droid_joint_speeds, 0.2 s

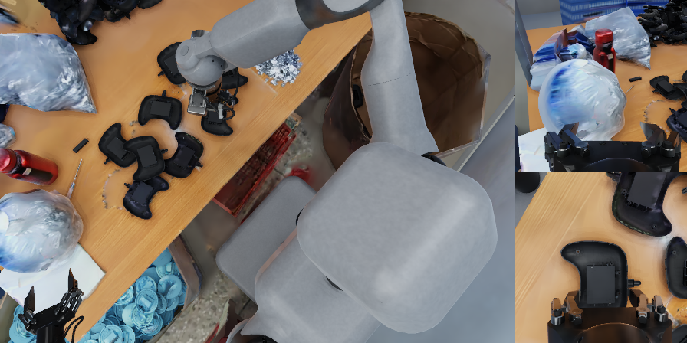R joints -124 -63 72 96 35 -14 -55, 463 -127 21, -1 0 -100, 84 55 -1, 66. L joints 134 -29 -104 -115 -67 34 31, 414 436 173, 75 -33 -58, -39 -92 2, 88. Camera 130 64 1108, 11 -13 -99, -74 -67 0

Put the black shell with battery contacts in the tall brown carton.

[0.27, 0.06, 0.06, 0.05, 0.09, 0.03, -0.25, 0.71, 0.00, 0.00, 0.00, 0.00, 0.00, 0.00, 0.00, 0.00]
